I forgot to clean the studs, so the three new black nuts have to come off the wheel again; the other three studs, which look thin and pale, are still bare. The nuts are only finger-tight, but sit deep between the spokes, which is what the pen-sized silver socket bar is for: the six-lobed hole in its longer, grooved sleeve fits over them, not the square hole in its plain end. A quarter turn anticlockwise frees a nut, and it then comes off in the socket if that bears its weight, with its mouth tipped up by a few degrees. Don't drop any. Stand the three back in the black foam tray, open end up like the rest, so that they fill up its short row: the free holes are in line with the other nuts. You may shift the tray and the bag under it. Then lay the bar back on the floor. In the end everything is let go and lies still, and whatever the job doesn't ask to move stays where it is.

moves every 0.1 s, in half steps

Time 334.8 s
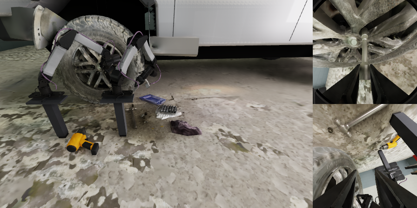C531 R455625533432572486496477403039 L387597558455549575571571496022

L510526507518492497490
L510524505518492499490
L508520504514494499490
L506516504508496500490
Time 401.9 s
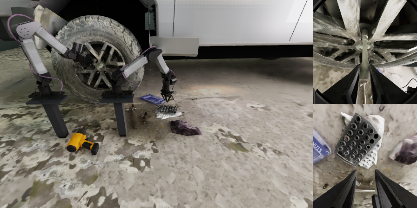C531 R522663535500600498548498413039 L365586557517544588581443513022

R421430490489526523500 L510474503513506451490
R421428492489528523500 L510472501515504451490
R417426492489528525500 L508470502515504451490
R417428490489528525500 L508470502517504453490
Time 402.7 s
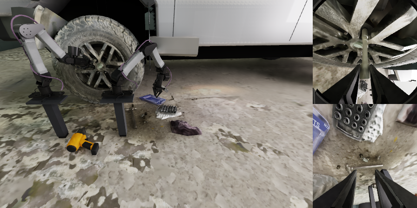C531 R496650534475596487528494404039 L366585557531530590552415510022

R409428489487528527500 L502472498518502457490
R413430489487528525500 L500474498516502459490
R433440490491522521500 L500472498514502467490
R443444491493520518500 L498480498513502477490
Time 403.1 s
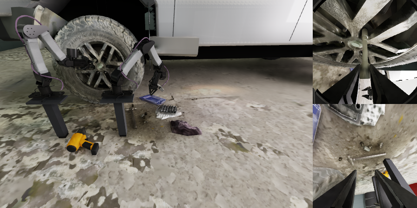C531 R486644533465592485520491402039 L366585557534523591540409508022

R451446491493518516500 L496486498509502483490
R451448491493516514500 L494488498509502487490
R456450492493514514500 L494492498507502490490
R460452494495512512500 L494494496507502490490
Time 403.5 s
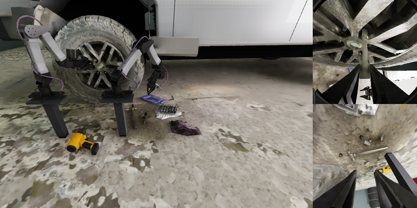C531 R481642533460590484515490402039 L366585557535522591537407508022

R466454492495512510500 L494496496506502492490
R468456492497510510500 L494498496506502492490
R470456492497510510500 L492500496504500494490
R470456494497508510500 L492500496504500494490
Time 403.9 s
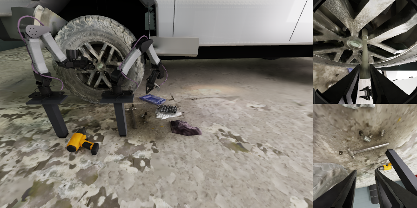C531 R478640533456588485512489401039 L366585557536521591536407507022

R471458492496508508500 L492502496502500494490
R477460491496506508500 L492502496502500494490
R481464491496506506500 L492502496502500494490
R488466493498506506500 L492502496504500494490
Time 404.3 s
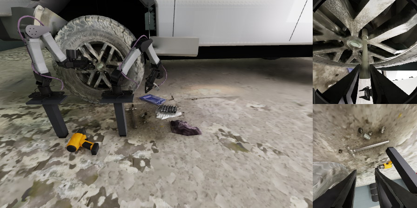C531 R476639533454588484511488401039 L366585557536521591536407507022

R488466495498504504500 L492502496502500494490
R488466495498504504500 L492502496
R490466493498504504500 L494500496
R492470494 L496502498
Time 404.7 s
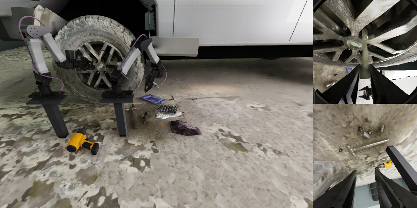C531 R475636533453587485510488401039 L365585556537519591533406506022

R494482494
R494494494
R496502494
hold
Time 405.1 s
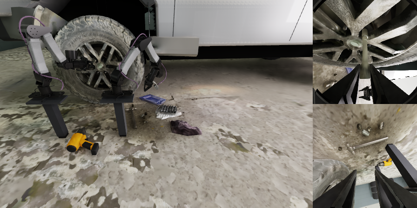C531 R474635532452586484509487401039 L365585556537519591532406506022

hold
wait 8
L500492502510500501490
L502484502518500501490
L504488502520500501490
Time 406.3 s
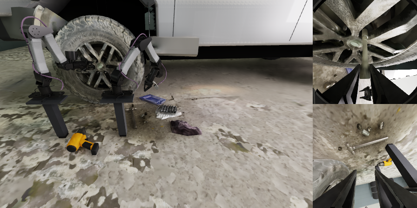C531 R474635532452586484509487401039 L365586556537517591533406504022

L504490502520498501490
L506492500516498499490
L506494496512498499490
L504492496508500500490
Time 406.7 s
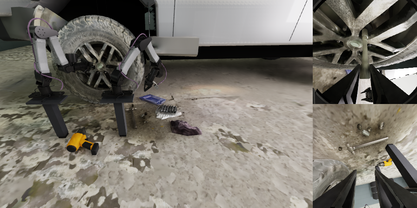C531 R474635532452587485509487401039 L366588556536512592534406499022

L504494494506500500490
L506496492
L505498490
L507500488504500502490
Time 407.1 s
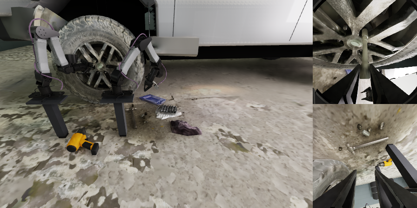C531 R474635532452587485509487401039 L366588554536511592534406498022

L506498492
L506496496
L504496498
L504496498
L504496498
L504496500
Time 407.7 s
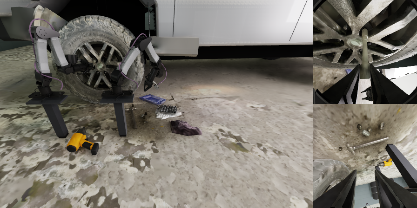C531 R474635532452587485509487401039 L366588554536511593534406498022

L504496500
L504496500
L504496500
L504496500
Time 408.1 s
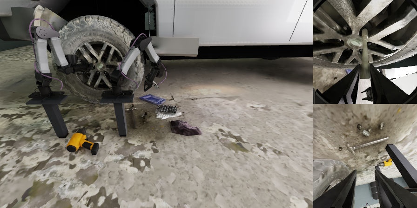C531 R474635532452587485509487401039 L366588553536511593534406498022

L504496500
L504496500
L504496500
L502496500
L504496500
L504496500
L502496500
L502496502
L502496500
L502496500
L502496500
L502496500
L502498500
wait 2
L502498500
L504498498
L504498494
L504498492
L502500492504502500490
L499500490
L502498492
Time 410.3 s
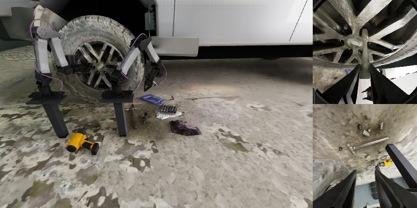C531 R474635532452587485509488401039 L366589553536511593535406497022

L502498494
L500498496
L502496498
L502496498
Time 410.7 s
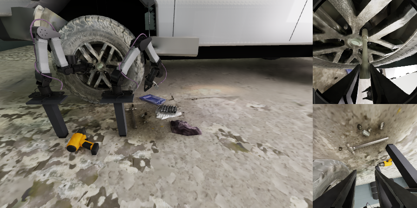C531 R474635532452587485509487401039 L366589553536510593535406497022

L502496498
L500496498
L500498498
hold
hold
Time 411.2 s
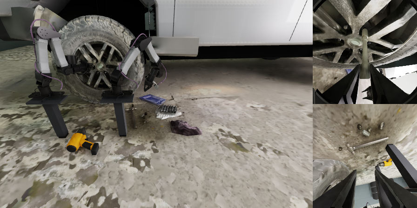C531 R474635532452587485509487401039 L366589552536510593535406497022

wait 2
L500496496
L500494494504498500490
L499494490
L499494488
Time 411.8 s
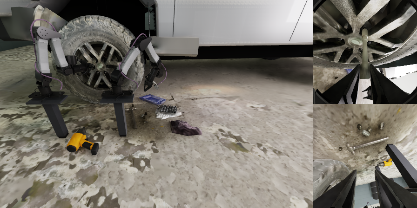C531 R474635532452587485509487401039 L366589551536510593536407497022

L497496486502496502490
L495494486504496504490
L493494480507494518490
L491492474510492534490
